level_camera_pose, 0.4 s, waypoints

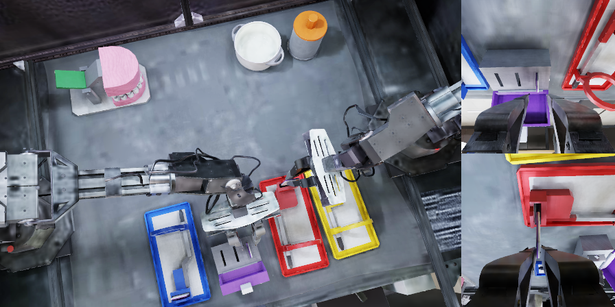R 128 786 139, -49 86 -11, 21 0 -98, 3. L 33 803 7, 16 86 -48, 96 -2 29, 21. Camera 887, 0 97 24, 100 1 0
R532696285451586489521500402003 L508701252516586452596498529021

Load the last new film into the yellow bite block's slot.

R532696285451586489521500402000 L508702252516587453596499529022
